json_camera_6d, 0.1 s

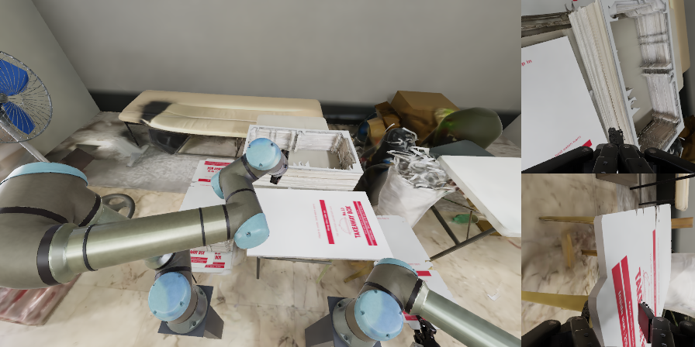R 761 721 956, 24 -25 94, 15 -94 -29, 50. L 86 -16 755, 27 9 96, 35 -94 -1, 0. Camera 912, 2 -69 -72
{"right": {"position": [0.761, 0.721, 0.956], "rotation": [-0.959, -0.212, 0.190, 0.151, -0.945, -0.291], "gripper": 0.050}, "left": {"position": [0.086, -0.016, 0.755], "rotation": [-0.897, -0.337, 0.286, 0.348, -0.937, -0.011], "gripper": 0.000}}

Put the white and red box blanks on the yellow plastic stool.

{"right": {"position": [0.757, 0.735, 0.967], "rotation": [-0.961, -0.213, 0.177, 0.168, -0.956, -0.240], "gripper": 0.050}, "left": {"position": [0.086, -0.016, 0.756], "rotation": [-0.897, -0.338, 0.285, 0.349, -0.937, -0.011], "gripper": 0.000}}
